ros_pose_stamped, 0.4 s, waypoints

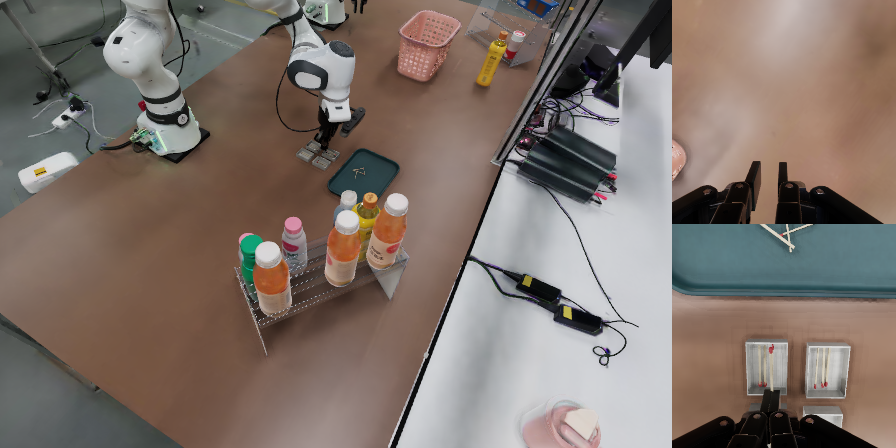R 442 -305 36, -11 0 -99, -2 -100 0, 1. L 320 124 292, 4 -7 -100, -80 -60 1, 18. Camera 888 -1139 884, -24 54 -81, 87 49 6
right_pose: {position: {x: 0.4424, y: -0.3055, z: 0.0360}, orientation: {x: -0.999, y: 0.008, z: 0.054, w: 0.001}}
right_gripper: {position: 0.0009}
left_pose: {position: {x: 0.3197, y: 0.1243, z: 0.2920}, orientation: {x: 0.893, y: -0.448, z: 0.032, w: 0.021}}
left_gripper: {position: 0.0182}

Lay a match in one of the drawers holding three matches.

right_pose: {position: {x: 0.4403, y: -0.3076, z: 0.0336}, orientation: {x: -0.999, y: 0.025, z: 0.045, w: 0.002}}
right_gripper: {position: 0.0000}
left_pose: {position: {x: 0.3196, y: 0.1244, z: 0.2920}, orientation: {x: 0.893, y: -0.449, z: 0.032, w: 0.021}}
left_gripper: {position: 0.0178}
